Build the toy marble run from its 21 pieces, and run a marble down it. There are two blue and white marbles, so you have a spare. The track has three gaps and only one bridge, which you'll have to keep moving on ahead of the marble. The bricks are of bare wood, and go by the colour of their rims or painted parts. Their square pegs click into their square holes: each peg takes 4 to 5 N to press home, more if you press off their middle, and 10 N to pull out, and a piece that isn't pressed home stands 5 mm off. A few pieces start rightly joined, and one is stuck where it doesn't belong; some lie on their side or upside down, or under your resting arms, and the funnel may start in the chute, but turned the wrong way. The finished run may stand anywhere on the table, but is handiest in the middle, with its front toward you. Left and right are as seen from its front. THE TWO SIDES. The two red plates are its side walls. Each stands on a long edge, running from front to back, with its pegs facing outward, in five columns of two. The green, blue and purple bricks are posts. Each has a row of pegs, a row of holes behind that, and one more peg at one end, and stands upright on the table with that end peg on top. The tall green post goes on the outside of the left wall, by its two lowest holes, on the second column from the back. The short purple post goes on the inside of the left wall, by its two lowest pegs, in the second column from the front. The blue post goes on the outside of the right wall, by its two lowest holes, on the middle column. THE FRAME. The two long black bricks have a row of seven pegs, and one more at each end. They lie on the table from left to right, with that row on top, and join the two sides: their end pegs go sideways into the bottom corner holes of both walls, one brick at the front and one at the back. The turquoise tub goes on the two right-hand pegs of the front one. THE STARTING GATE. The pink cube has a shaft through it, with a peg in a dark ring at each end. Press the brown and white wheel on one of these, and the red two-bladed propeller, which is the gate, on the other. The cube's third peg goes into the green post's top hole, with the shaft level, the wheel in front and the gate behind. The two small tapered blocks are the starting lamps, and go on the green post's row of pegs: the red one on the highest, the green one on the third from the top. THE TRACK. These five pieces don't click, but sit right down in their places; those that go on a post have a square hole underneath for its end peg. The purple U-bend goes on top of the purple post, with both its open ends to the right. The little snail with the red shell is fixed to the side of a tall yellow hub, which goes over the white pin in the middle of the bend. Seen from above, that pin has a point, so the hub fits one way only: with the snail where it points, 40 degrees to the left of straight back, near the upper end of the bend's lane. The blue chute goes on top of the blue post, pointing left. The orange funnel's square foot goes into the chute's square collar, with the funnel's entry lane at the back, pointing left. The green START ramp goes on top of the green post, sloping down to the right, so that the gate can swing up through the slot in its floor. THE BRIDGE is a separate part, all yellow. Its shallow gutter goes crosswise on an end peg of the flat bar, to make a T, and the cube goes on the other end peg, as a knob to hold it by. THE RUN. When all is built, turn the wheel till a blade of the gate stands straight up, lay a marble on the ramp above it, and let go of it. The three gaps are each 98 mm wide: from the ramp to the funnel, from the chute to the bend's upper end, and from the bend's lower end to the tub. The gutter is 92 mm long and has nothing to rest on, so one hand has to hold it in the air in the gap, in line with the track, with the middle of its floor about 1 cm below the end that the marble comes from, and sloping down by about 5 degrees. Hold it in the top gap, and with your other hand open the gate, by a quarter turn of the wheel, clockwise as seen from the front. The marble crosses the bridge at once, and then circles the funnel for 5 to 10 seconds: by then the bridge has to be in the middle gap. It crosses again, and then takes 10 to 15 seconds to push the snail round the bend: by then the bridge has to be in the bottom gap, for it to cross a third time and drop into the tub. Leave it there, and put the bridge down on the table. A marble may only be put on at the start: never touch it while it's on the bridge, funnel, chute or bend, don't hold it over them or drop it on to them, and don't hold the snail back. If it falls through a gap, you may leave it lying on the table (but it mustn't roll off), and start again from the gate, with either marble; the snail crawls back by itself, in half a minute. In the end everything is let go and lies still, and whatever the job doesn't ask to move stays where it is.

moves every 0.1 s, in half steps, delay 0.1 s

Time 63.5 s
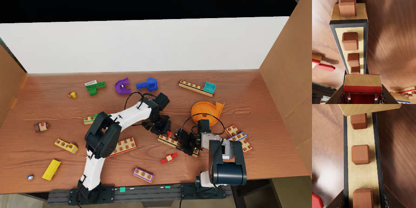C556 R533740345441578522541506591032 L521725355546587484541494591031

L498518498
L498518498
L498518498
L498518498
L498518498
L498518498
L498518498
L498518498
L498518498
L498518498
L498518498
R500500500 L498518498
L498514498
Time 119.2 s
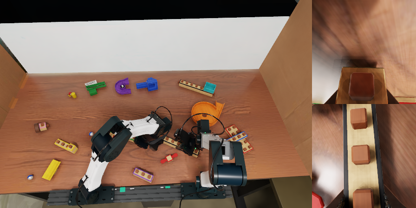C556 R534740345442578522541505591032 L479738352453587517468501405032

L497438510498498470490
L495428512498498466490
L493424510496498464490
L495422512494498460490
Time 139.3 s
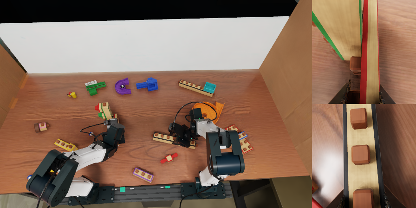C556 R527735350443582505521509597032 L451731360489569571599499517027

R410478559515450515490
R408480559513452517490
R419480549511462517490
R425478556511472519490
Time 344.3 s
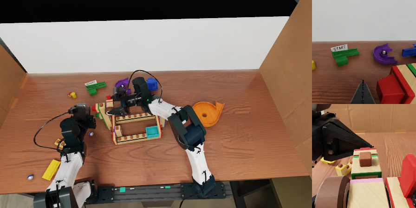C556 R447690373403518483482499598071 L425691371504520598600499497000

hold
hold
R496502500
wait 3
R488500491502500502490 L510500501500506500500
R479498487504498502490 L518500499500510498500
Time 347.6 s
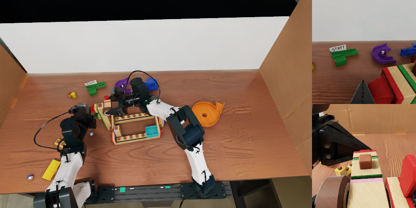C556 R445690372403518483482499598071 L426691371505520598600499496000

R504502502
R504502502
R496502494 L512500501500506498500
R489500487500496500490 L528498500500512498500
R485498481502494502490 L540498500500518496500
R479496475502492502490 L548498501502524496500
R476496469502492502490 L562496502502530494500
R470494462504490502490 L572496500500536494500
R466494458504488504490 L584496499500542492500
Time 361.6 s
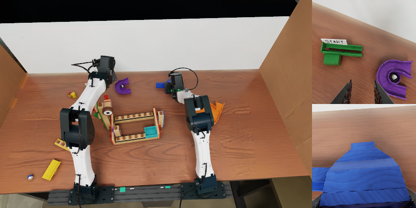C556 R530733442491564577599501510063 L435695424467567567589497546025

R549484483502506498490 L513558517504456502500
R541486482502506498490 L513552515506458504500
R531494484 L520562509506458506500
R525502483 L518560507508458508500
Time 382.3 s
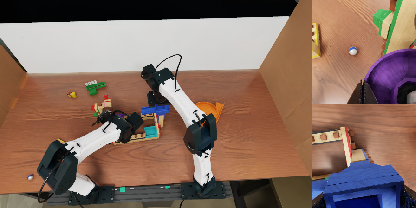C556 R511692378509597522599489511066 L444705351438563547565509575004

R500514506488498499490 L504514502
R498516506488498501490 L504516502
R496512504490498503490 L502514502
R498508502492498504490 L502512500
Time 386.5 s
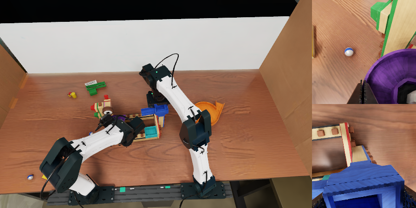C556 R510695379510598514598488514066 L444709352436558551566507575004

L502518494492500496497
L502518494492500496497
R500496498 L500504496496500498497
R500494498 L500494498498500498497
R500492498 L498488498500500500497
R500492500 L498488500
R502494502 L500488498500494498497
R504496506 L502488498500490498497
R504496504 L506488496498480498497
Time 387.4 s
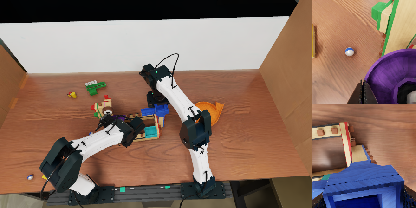C556 R510695379510599514598488514066 L444709352435558550565507576004

R504496500 L510492495496474496497
L514494495498470494497
R500496498 L520498495501468488497
R500496498 L520498495503468486497
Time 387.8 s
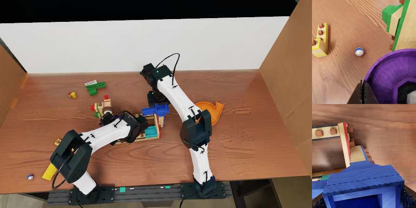C556 R511695379510599514598488513066 L444708350427557539555514582004

R500496498 L520500495503472486497
R500496500 L518500497503478486497
R500496500 L514498497503482488497
R500494500 L512498497501488490497
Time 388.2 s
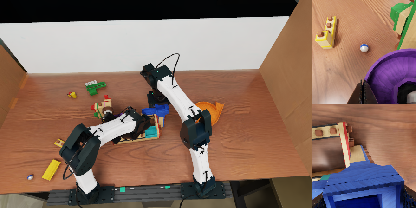C556 R511695379510599513598488513066 L445708350424558530545512588004

R500496500 L510496499501492490497
R498494500 L510496499498494492497
R498494500 L508496498498496492497
R500494500 L508494500498496494497
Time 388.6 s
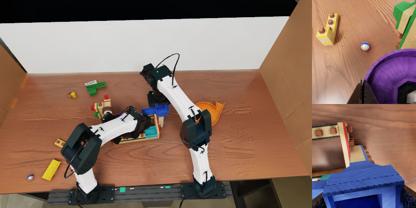C556 R511696379510599513598488513066 L446708350424558529542511590004

R500494500 L508494500498498494497
R498494500 L508494500498498494497
R500494500 L508494500498498494497
R500494500 L508494500498498494497
R500494500 L508494500498498494497
R500494500 L506494500
R500494500 L502494500
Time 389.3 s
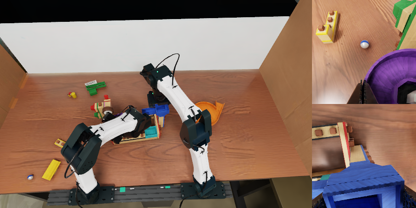C556 R511696379510599513598488513066 L446708350425560528542510590004

R498494500
R498496500 L500496500
R500494500 L500496500
R500496500 L500496500
R500496500 L500496500
R498496500 L500496500
R500496500 L500496502
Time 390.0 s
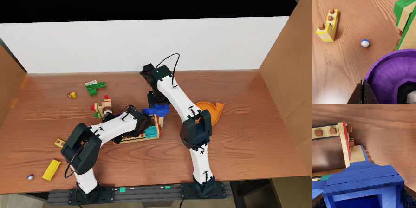C556 R511696379510599513598488513066 L447708349425561527541510590004

R500496500 L500496502
R500496500 L500496502
R500496500
R500496500
R500496500
R498496500
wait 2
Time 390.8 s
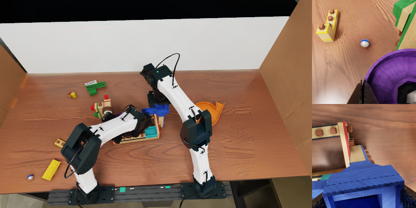C556 R511695379510599514598488513066 L447708349426561527541510590004

hold
R498502502 L500500500500498500497
R496504502498500500490 L500502500500496500497
R496508502 L500506500
R496510504 L500512500
R496514504496500500490 L500516500
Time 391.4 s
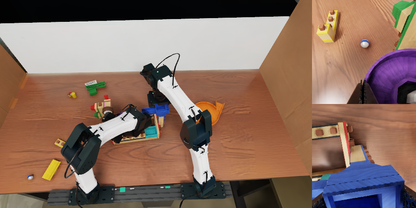C556 R511695379510599514598488513066 L447707350425561527541510590004

R496516504 L500518498
R496520504494500498490 L500522498
R498522506494500498490 L500524498
R498526506494500498490 L498524498
R498528506494500498490 L496526496
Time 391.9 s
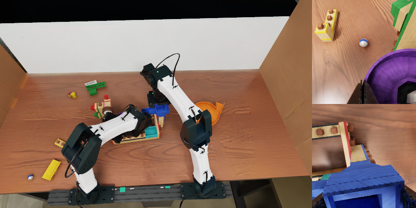C556 R511695379510599513598489514066 L447708350426561528542509590004

R498530506492500498490 L496526494
R500532506492500498490 L494526492
R500530506492502498490 L492524492
R500530504492502496490 L492524492
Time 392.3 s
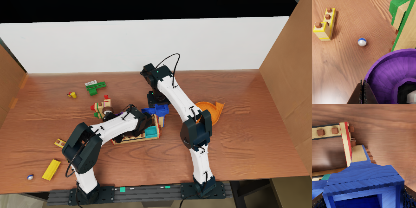C556 R511695379509599513598489514066 L448708351426561528542509591004

R500528504492502496490 L493524490496498504497
R500528504492500496490 L495524490496498504497
R498528504492500496490 L493524490496498504497
R498528504492500496490 L492524492496496502497
R498528504492502496490 L492524492496496502497
R498528504492502496490 L495524490
R498528504492500496490 L495524490
R500528504492500496490 L495524490
R500528504492502496490 L495524490
R500528504492502496490 L495524490
R498528504492500496490 L495524490
R500512502496500498490 L491510489498498502497
R502496500500500500490 L489494485498500502497
L493494486
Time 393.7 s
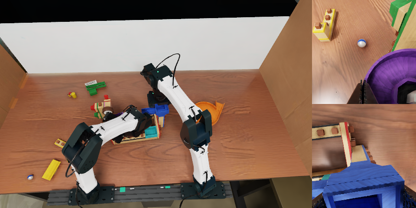C556 R511695379509599513598489514066 L447709351425560529541507591004

L495494488
L495492490
L494492492
L494492492
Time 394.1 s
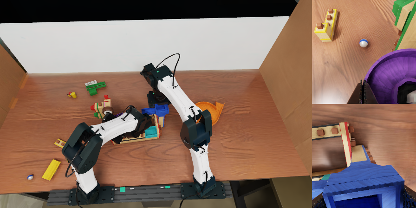C556 R511695379509599513598489514066 L447709350425560528541509591004

L494492492
R500498504 L496492494
R498498504 L496492494
R498498504 L496490496
R498498504 L496490496
R498498504 L496492496
R498498504 L496492496
R498496504 L498492496
R498498502 L498492496
L496492496
L496492496
L496492496
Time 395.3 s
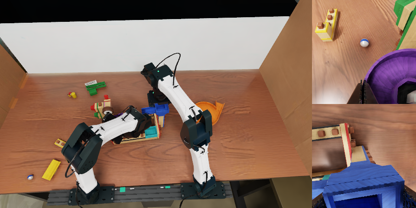C556 R511695379508599514599490514066 L447709350425560528541509591004

R500508498 L498498496
R500514496496500498490 L498506498498500502497
R502514494 L500506500
R502516494494500498490 L500508500
R502520496494500496490 L500512500496500504497
R500524496492500496490 L500514500496500506497
R500528496492500496490 L500516500494500506497
R500530498490500495490 L500518500494500506497
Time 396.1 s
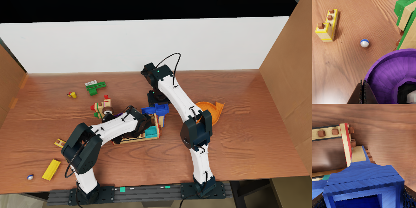C556 R511695379508599514599490514066 L446709350425560528541509591004

R500534496490500493490 L500520498492500506497
R500536498490500493490 L500520498492500506497
R500540500488500493490 L500520498492500506497
R500540498488500493490 L500518498492498504497
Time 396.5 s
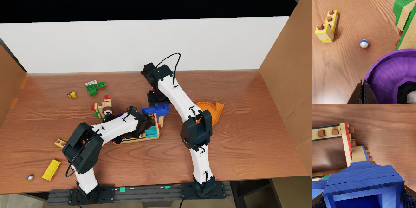C556 R511695379508599514599490514066 L447709350424559528541510591004

R500538500490500493490 L500516496494498504497
R500532500492500496490 L500512498
R500530498490500495490 L500512496
R500530496490500493490 L500512496
R500530498492500496490 L500512498494500502497
R500530500492500496490 L500512498
R500530498492500496490 L500512496
R500530498492500496490 L500512496
R500528498492500496490 L500512496
R500530496490500495490 L500512496
R500530498492500496490 L500512496
R500528498492500496490 L500512496
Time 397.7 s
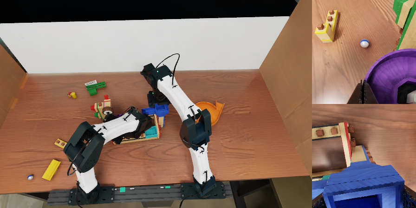C556 R511696380509599512598489514066 L447710350424559527541511590004

R500530498492500494490 L500510496
R500530498492500494490 L498506498
R502528498492500496490 L498506498
R502530498492500496490 L500506496
R500530498492500494490 L500506496
R500530498492500494490 L500506496
R500530498492500496490 L498506498
R502528498492500496490 L498506498
R502530498492500494490 L500506496
R500530498492500494490 L500506496
R500528498492500496490 L500506498
R500530498492500496490 L500504498498500500516
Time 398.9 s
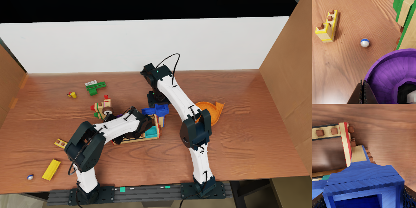C556 R511696379509599512598489514066 L447711350424559527541512590004

R502530498492500494490 L500500498500500500516
R500520496494500496490 L502490498502500500511
R500512494498500500490 L502476498
R500512492 L504464498
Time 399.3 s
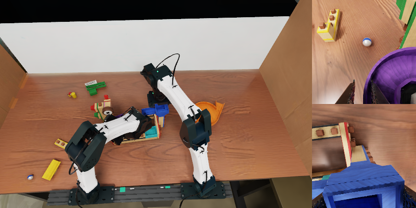C556 R511696379509599512598489514066 L446711349423558525541515590019

R503514490496500498490 L508454500506500494500
R505510488 L510432509509502486500
R505510488496500498490 L511416517513502477500
R505514488 L508402529518504469500
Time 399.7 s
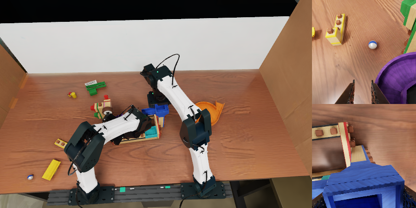C556 R511697379509599512598489514066 L446707347423559524541517590019

R505516488 L498396530516508467500
R505516488494500496490 L490402527512508471500
R505518488494500496490 L487402521512512473500
R503520490494500498490 L485400517513514475500
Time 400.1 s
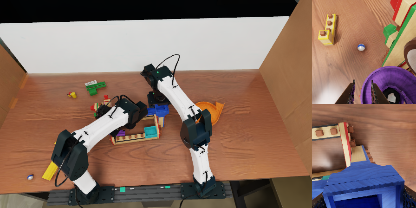C556 R511697379509599513598489514066 L446694352433568530544504590019

R503522490494500498490 L481394515515516477500
R503522490494500498490 L479390511519516479500
R503520490494500496490 L476390507519518481500
R503518490 L474392503521518483500
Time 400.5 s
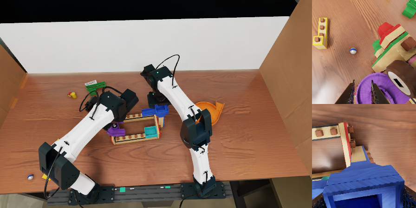C556 R511697379509599513598489514066 L443680353444574537550494587019

R503518490 L470392494521518485514
R503516490 L469390488523518487514
R503518490 L469392486525518489506
R503516490 L466396504525522491500
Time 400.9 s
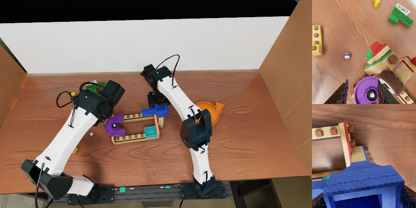C556 R511698379509599513598489514066 L439666353453574547555483582032

R503516490 L464400526524526493500
R503516490 L477426523518522499500
R503516490 L490466533506522502500
R503516490 L497494550502518502500
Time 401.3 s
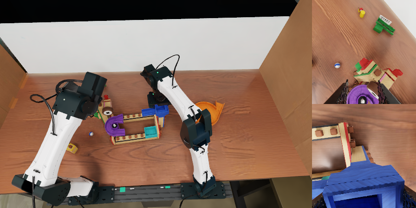C556 R511698379509599513598489514066 L434656357460571558561474575032

R503516490 L494508566500514504500
R500512492 L492524570494514506500
R500508494 L488532569494514506500
R500506494 L484534567494514506500
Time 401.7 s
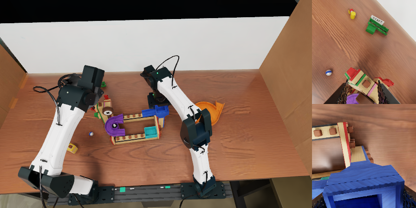C556 R511699379509599512598489514066 L433660368463571559566475571032

R500506496 L480534563494516506500
R500506494 L476536563494514506500
R500506494 L474536563496514504500
R500506494 L472538563496514504500
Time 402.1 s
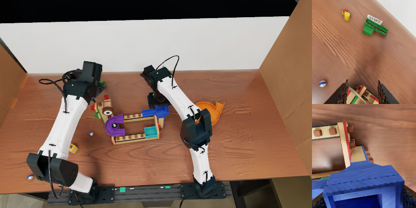C556 R511699379509599512598489514066 L430668380464573559570480568032

R500506496 L468538560496516504500
R500506496 L467538558496516506500
R500506496 L465540554498516506500
R500506496 L463542552498516506500
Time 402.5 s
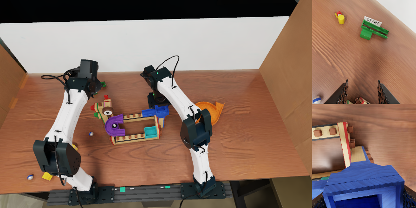C556 R511699379509599512598489514065 L424676391466574558574483565032

R500506496 L459542550498514506500
R500506496 L457544550498514506500
R500506496 L455544548498516506500
R502506496 L453544543498516506500
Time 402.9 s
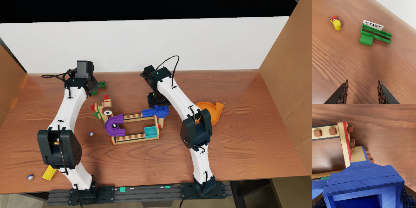C556 R511699379509599512598489514065 L418686399468574559578486561032

R502506496 L450544541500516506500
R502506496 L448546539500516508500
R502506498 L448548537500516508500
R502506498 L448548533500516508500
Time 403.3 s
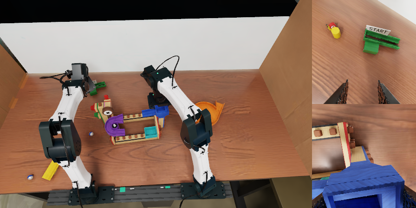C556 R511699379509599512598489514065 L409695406469574560582489556032

R502506498 L446548529500516508500
R502506498 L444548527500516508500
R502506498 L442548525502516508500
R502506498 L441550521502516508500
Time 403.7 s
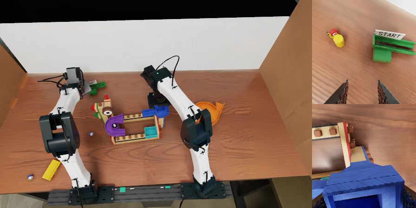C556 R511699379509599512598489514065 L399705411470573561586493551032

R502506498 L443548519500516508500
R502506498 L441548515502516508500
R502506498 L445544513502516508500
R502506498 L453538509502514508500
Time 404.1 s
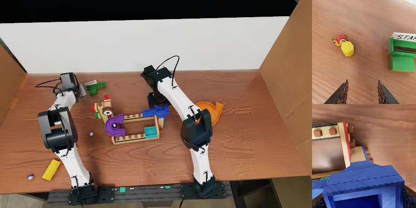C556 R511699379509599512598489514065 L389716413471573562589496546032

R502504498 L461530510502514506500
R502504498 L469522510504512506500
R502504498 L471514508504510506500
R502504498 L476510507504508504500
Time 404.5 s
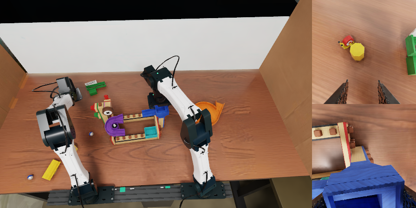C556 R511699379509599512598489514065 L383723414472572563591499542032

R502506498 L482504507504506504500
R502504498 L483502511506504502500
R502504498 L485502513506504502500
R502504498 L485502515
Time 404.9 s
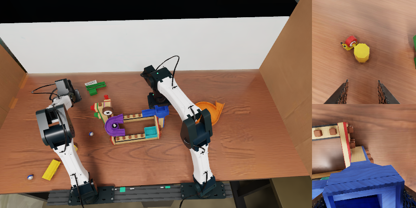C556 R511699379509599512598489514065 L381726414472572564592500540032

R502504498 L485502515
R502504498 L483496519506502502500
R502504498 L485486519508500502500
R502504498 L483476519510500503500
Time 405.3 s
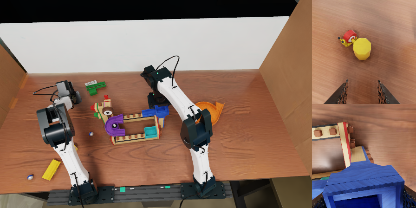C556 R511699379509599512598489514065 L381730414473574562592501539032

R502504498 L485468521510500503500
R502504498 L485466521510500503500
R502504498 L485466521510500503500
R502504498 L485466521510500503500
R502504498 L485466521510500503500
R500504498 L485466521510500503500
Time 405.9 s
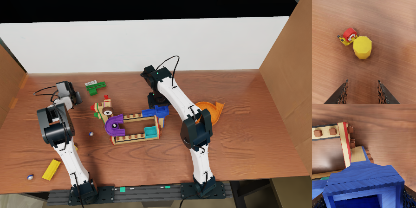C556 R511699379509599512598489514065 L380731414473573562592501539032

R502504498 L489472515508500502500
R502504498 L493484510
R502504498 L498492506
R502504498 L498492504
